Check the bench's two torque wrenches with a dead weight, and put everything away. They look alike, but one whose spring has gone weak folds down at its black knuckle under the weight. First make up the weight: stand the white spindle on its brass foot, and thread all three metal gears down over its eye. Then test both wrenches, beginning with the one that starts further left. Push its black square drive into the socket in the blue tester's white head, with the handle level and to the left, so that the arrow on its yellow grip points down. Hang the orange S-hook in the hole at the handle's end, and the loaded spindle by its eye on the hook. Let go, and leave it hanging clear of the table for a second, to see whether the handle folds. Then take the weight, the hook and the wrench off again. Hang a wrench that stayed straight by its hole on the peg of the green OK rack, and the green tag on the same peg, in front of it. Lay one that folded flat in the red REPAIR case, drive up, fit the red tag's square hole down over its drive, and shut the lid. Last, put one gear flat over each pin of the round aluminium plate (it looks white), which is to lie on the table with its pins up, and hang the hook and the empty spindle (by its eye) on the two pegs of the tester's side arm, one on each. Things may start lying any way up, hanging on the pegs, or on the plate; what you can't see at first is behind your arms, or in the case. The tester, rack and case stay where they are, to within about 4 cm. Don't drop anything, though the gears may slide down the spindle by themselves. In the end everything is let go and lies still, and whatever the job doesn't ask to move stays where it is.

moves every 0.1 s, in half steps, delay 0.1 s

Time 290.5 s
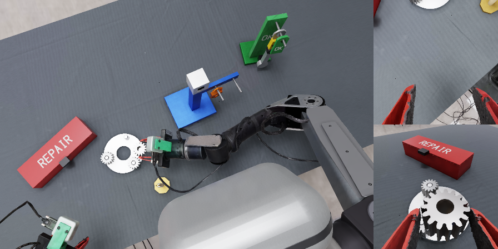C577 R460699277407536508509501600042 L429677215515593534592499462053

R452534558501508503490
R460526544501506503490
R475506518
R486494498
R492488488
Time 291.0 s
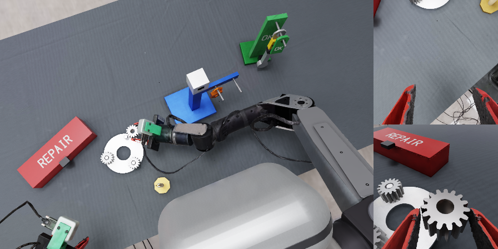C577 R453706288408536514516501599042 L429677215515593534592499462053

R493490491
R495490491
R494490493
R496492494
R498494495
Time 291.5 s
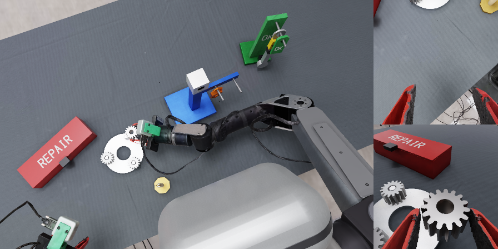C577 R453705287407535514515501599042 L429677215515593534592499462053

R499496497
hold
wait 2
R486502497503500499490
R472504495
R465506495
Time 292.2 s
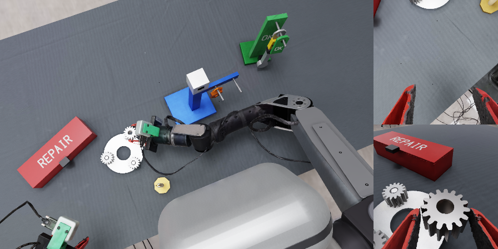C577 R451705287407535514515500599042 L429677215515593534592499462053

R467504495
R478506495
R484506496
R491510496
R494514498
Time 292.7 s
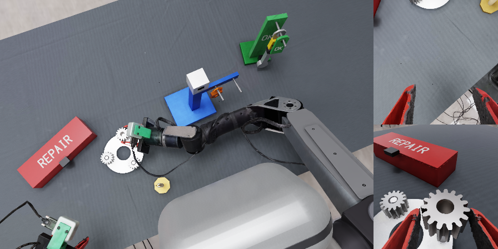C577 R445706286407534514515500599042 L429677215515593534592499462053

R499520497
R501526498
R503522499
R503514499
R501506498
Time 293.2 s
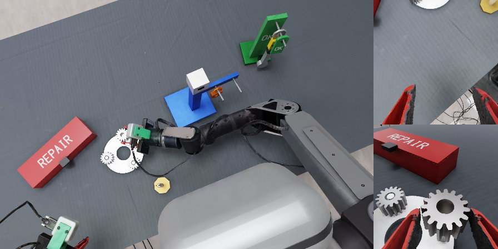C577 R445709286407534514514499599042 L429677215515593534592499462053

R501506498
R501506498
R502506501
R502504501
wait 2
R502512501
R503518503
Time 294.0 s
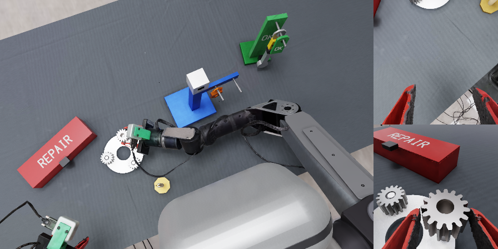C577 R445710286407535514514499599042 L429677215515593534592499462053

R504522502
R502522501
R500522500
R499522497
R500516496
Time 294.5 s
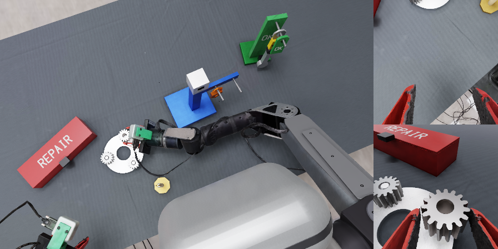C577 R445714286407534514514499599042 L429677215515593534592499462053

R501510498
hold
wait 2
R500508500
R500516500
R501520498
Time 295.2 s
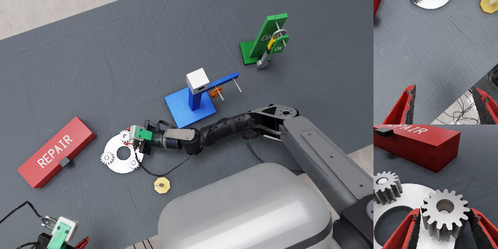C577 R445717286407535514514499599042 L429677215515593534592499462053

R501522498
R501514498
R501506498
R500500500501500498514
R500500500499500497513
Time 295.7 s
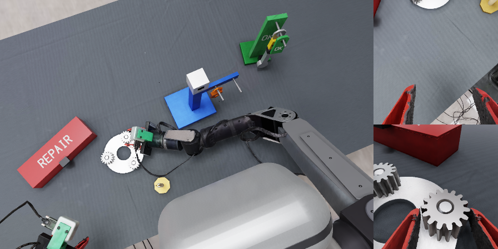C577 R445720286407535514514499599042 L429677215515593534592499462053

R500500500498500499511
R501502503
R503504503
R503504503
R503504503
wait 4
R526492495
R552484493
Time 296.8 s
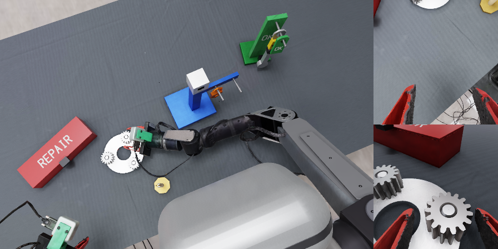C577 R445719285407535513514500599053 L429677215515593534592499462053

R565482494501500498489
R569488496501500498489
R570486481502496501493
R574486467504492502500
R585484446501488503500
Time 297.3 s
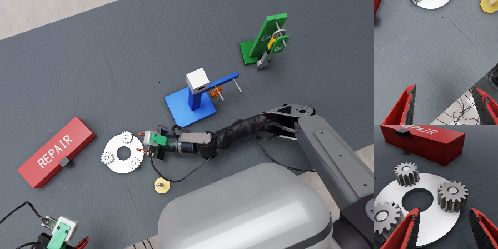C577 R458712280406533510510499600043 L429677215515593534592499462053

R594482433500484504500
R598482423500484504500
R596484423500484504500
R587482414498486504500
R579482413497488503500
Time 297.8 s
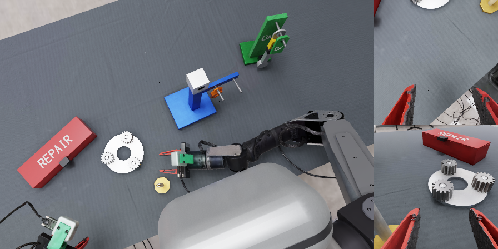C577 R480705259404527495494498600043 L429677215515593534592499462053

R558486422495490502500
R544492436496494500500
R523496464
R510500485
R504502500
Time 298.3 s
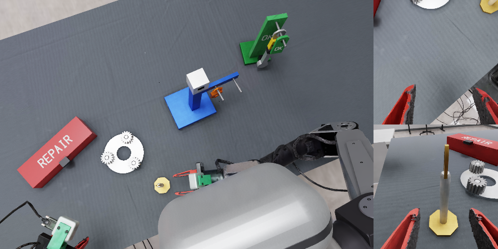C577 R489702246404526489489501599043 L429677215515593534592499462053

hold
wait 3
R482506501502498501500
R463510500502496501500
R447514498
R437508491
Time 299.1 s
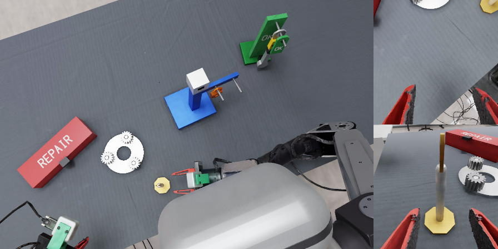C577 R485705248404528489489499599043 L429677215515593534592499462053

R444506490
R453504489
R471500492499498502460
R485496494499498502460
R494496498500498500472
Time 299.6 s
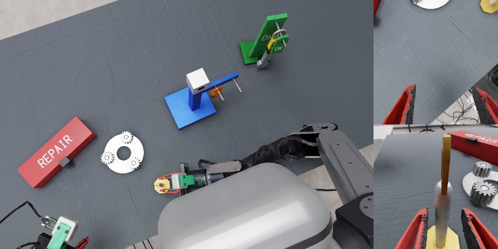C577 R476707246404526488488499599013 L429677215515593534592499462053

R496498500500498500488
R496498500500500500488
R497498501500500500488
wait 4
R501474498
R501450498
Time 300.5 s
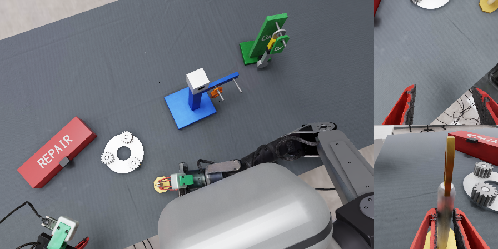C577 R476707247405528488488500599012 L429677215515593534592499462053

R504444502
R505450504
R521470522500498504490
R533480535500496506490
R557502562503496503490
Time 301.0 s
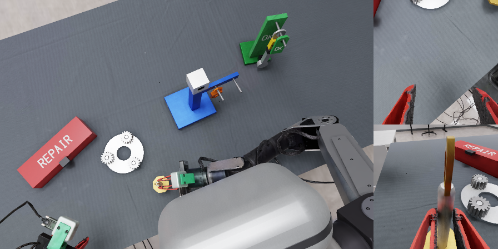C577 R477697248404525487486500599012 L429677215515593534592499462053

R573514581506496502490
R584524595504498500490
R589528599504498500490
R590522597504496500490
R593518596505496498490
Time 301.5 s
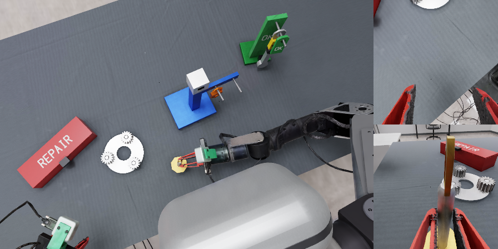C577 R494699265404522481481499598012 L429677215515593534592499462053

R593504596503496499490
R591494595501496498490
R591486595499498497490
R590482593502496496490
R590478593
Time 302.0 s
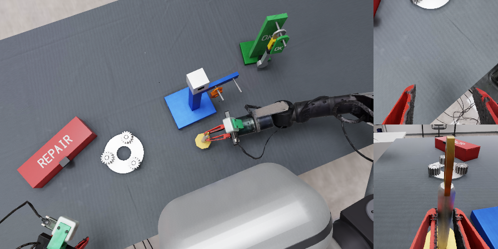C577 R516699287406522475475501597012 L429677215515593534592499462053

R588474592503498497490
R585470589502498496490
R582470585504498495490
R566472570504498495490
R554476559
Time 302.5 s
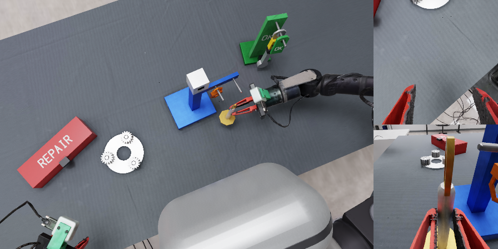C577 R535693306407525472471500596012 L429677215515593534592499462053

R530484532
R512490513
R504494502
R503494499
R503494499
R502494501
R500496500
